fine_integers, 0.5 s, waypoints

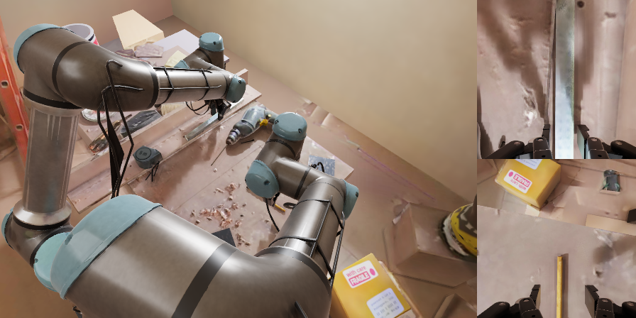R 522 79 61, 0 0 -100, -98 -18 0, 55. L 637 495 30, 0 0 -100, -7 100 0, 34. Camera 122 -180 852, 41 44 -79, 73 -68 0
52157,7875,6090,-24147,20075,14,5499,63746,49547,2974,-1061,31360,-17,3390

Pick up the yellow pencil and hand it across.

52097,7978,5428,-24217,20030,20,5525,63672,49587,2617,-1066,31449,-85,3384
